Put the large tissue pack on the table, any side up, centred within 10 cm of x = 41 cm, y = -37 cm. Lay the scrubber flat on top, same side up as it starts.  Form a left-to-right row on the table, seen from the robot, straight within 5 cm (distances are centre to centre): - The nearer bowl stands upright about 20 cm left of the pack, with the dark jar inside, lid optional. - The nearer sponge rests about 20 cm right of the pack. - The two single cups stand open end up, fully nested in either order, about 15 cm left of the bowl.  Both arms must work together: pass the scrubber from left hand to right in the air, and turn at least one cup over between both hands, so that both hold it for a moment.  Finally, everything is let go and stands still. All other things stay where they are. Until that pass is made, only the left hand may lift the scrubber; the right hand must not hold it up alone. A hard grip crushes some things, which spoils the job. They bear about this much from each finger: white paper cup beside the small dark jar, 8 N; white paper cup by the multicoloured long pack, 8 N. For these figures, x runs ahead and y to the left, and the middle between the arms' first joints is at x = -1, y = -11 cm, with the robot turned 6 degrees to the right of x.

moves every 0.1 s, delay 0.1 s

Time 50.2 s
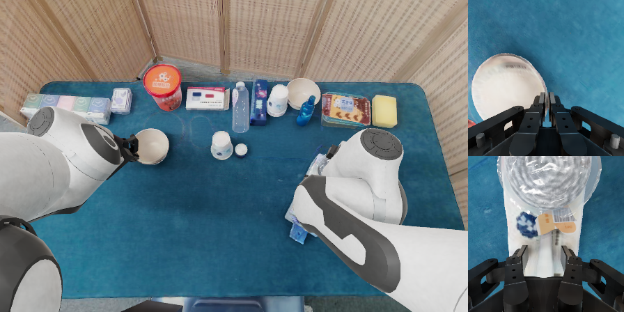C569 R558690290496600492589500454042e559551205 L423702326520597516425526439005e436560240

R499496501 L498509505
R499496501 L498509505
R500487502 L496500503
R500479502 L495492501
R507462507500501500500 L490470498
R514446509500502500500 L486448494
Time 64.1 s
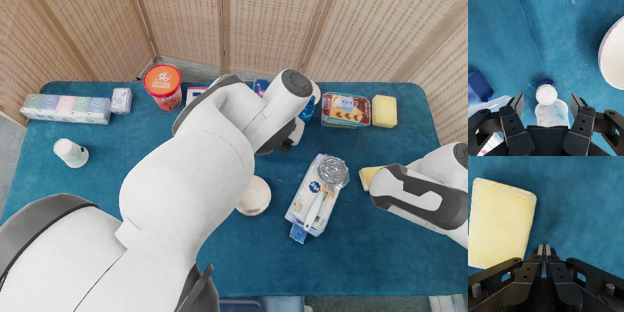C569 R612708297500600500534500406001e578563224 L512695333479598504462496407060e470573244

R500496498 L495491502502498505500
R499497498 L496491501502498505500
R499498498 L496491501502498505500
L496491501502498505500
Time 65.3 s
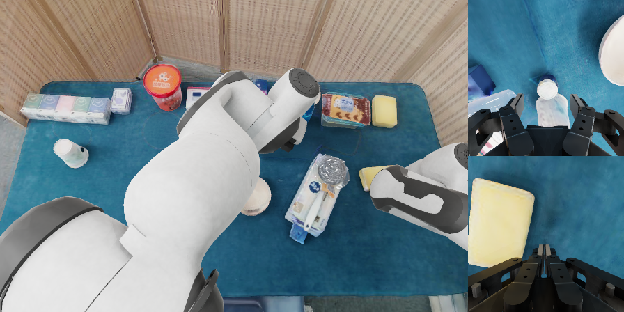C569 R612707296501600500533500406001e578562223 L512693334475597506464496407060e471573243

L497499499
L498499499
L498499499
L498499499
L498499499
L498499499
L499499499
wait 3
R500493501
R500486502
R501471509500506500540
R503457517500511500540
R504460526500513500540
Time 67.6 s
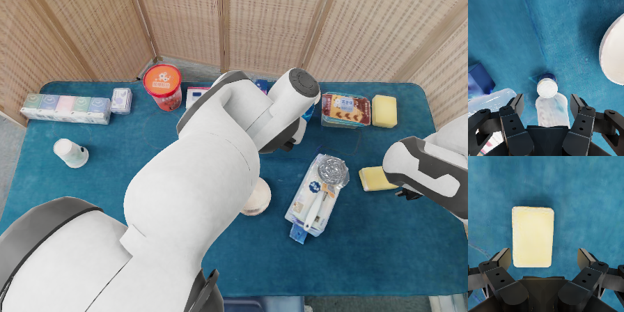C569 R615693307501600500514500401084e576561221 L511692334475597506464496407060e471573243

R501505517499504501500
R501504517500503501500
R501504514
R500504511
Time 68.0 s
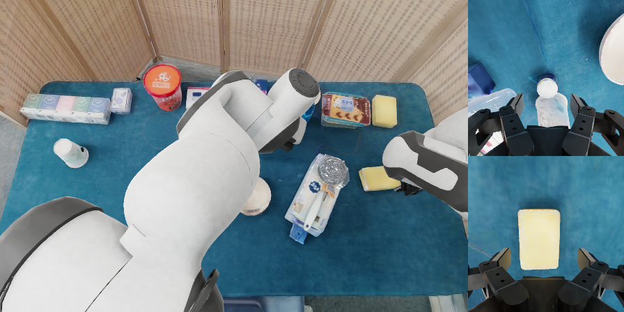C569 R615694310501600500510500401084e577562223 L511692334475597506464496407060e471573243

R499504508
R499504507
R499503506
R499503505
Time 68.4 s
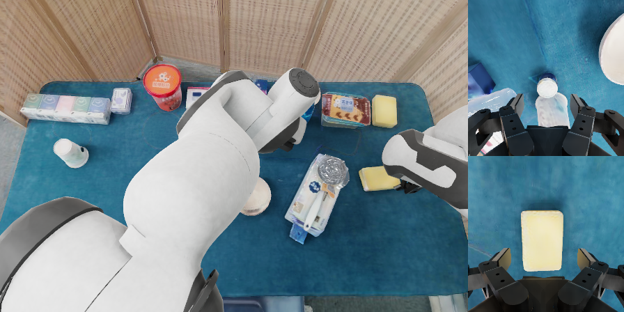C569 R615694311501600500510500401084e577562224 L511692334475597506464496407060e471573243

R499502504
R499502504
R499502504
R498502504
R498502504
R498502504
R498501504
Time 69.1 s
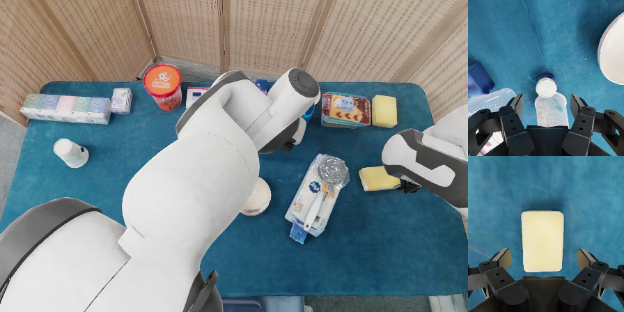C569 R615694312501600500510500401084e577563224 L511692334474597506464496407060e471573243

R498501504
R499501503
R499501503
R499501502
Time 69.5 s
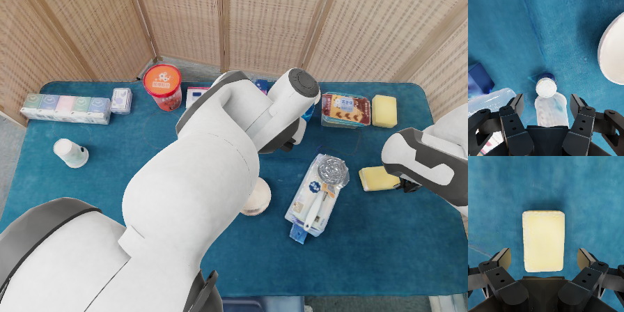C569 R615695312501600500510500400084e577563225 L511692334474597506464496407060e471573243

R498501502
R498501502
R498501502
R498500502
R498500502
R499500502
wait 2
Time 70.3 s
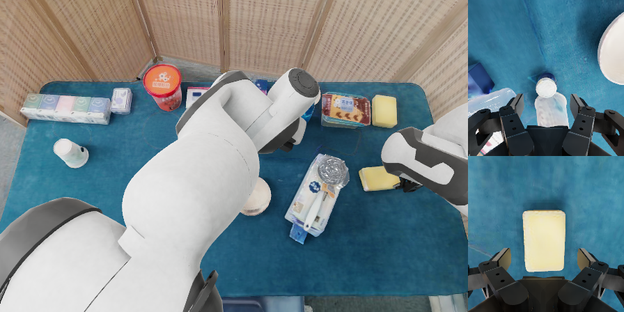C569 R615694312501600500509500400084e577563225 L511692334474597506464496407060e471573243

hold
hold
hold
hold
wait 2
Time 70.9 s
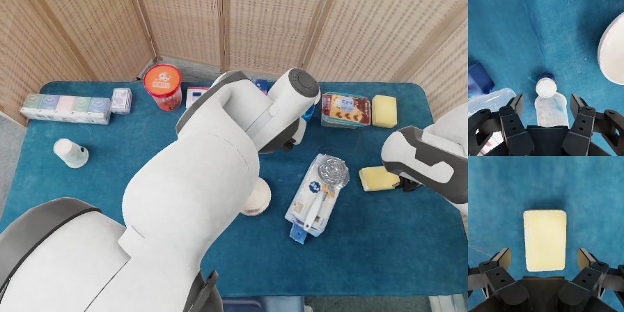C569 R615695313500600500509500400084e577563225 L511692334474597506464496407060e471573243

hold
hold
hold
hold
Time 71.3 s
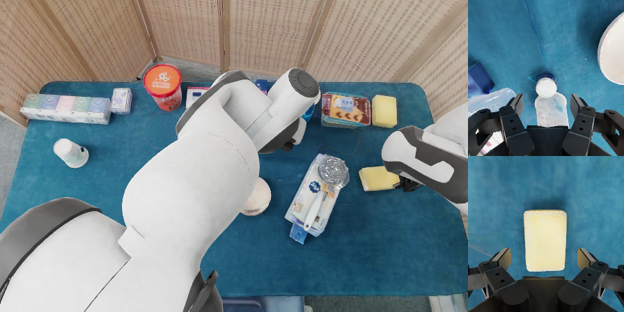C569 R615695313500600500509500400084e577563225 L511692334474597506464496407060e471573243

R500504500
R499509500
R499521499
R499531500
R500540501
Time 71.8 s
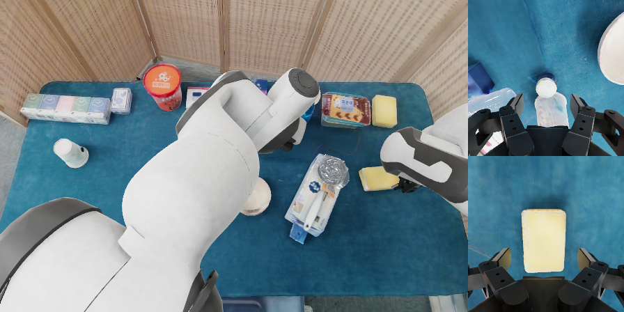C569 R615697312500600499510499400084e577564227 L511692334474597506464496407060e471573243

R500544502
R500538502
R500529503
R500517504
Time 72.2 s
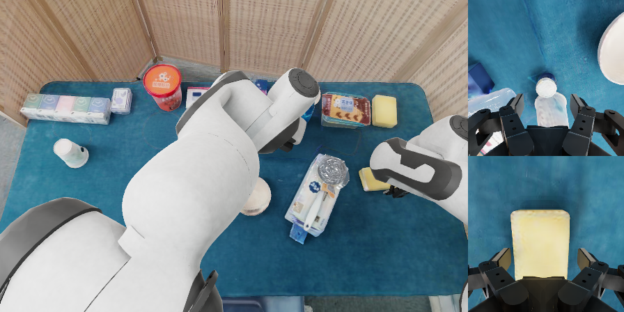C569 R615709311500600499509499400084e579569232 L511692334474597506464496407060e471573243

R501508505
R500501505
R500499505
R500498504
